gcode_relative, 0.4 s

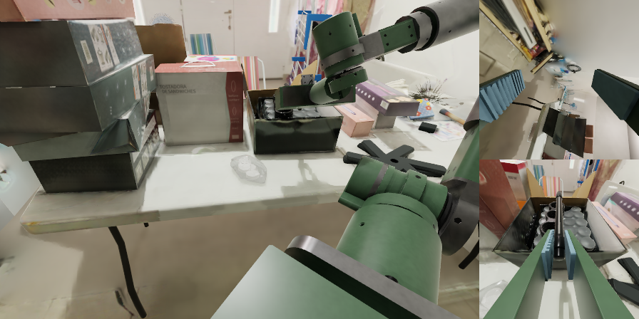R 359 -607 183, 56 -70 -44, -76 -64 6, 13. L 336 476 264, 94 1 -35, 35 2 94, 86. Base. Head -52 34. Camera 112 -43 402, 52 -64 -56, -78 -63 -1

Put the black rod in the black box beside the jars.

T1 G91 G1 X0.0 Y-91.0 Z-28.7 A0.1 B0.4 C-0.1 S0.0
M100 (base) 0.0 0.0 -0.1
